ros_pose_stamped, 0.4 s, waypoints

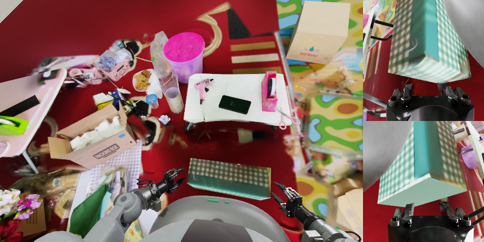R 284 -216 157, 65 46 -61, 70 -5 71, 52. L 293 177 156, 63 -48 -62, -71 -2 -71, 49. Camera 118 4 1013, 46 23 -86, 17 -97 -17
right_pose: {position: {x: 0.2843, y: -0.2161, z: 0.1565}, orientation: {x: 0.586, y: 0.679, z: 0.428, w: 0.107}}
right_gripper: {position: 0.0515}
left_pose: {position: {x: 0.2935, y: 0.1770, z: 0.1564}, orientation: {x: -0.571, y: 0.694, z: -0.427, w: 0.100}}
left_gripper: {position: 0.0490}

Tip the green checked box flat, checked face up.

right_pose: {position: {x: 0.2836, y: -0.2087, z: 0.1223}, orientation: {x: 0.587, y: 0.679, z: 0.428, w: 0.107}}
right_gripper: {position: 0.0509}
left_pose: {position: {x: 0.2933, y: 0.1694, z: 0.1231}, orientation: {x: -0.571, y: 0.693, z: -0.428, w: 0.100}}
left_gripper: {position: 0.0480}
